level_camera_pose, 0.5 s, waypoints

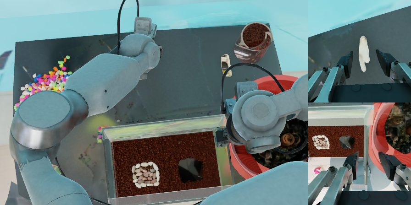R 182 1113 174, 1 100 -4, 99 0 12, 40. L -21 1321 486, 5 94 34, 99 0 -15, 44. Camera 1338, 0 97 24, 100 0 0
R546778293501600496599500512040 L495830372505594534599500485044

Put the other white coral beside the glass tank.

R546778294501600496599500512040 L495830372505594534599500485000
